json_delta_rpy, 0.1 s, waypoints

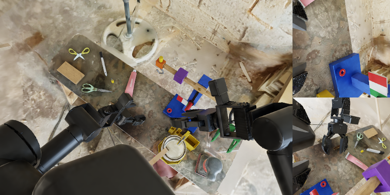R 368 34 302, -16 66 -73, 80 -35 -49, 59. L 359 212 74, 63 -27 -72, -31 -95 8, 64. Camera 148 18 995, 29 21 -93, 58 -81 0

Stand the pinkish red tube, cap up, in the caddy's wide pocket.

{"right": {"position": {"x": 14.1, "y": 15.8, "z": 11.3}, "rotation": {"roll": -1.0, "pitch": 2.3, "yaw": 1.4}}, "left": {"position": {"x": 25.4, "y": 39.1, "z": -3.4}, "rotation": {"roll": 0.7, "pitch": 2.1, "yaw": 9.1}}}
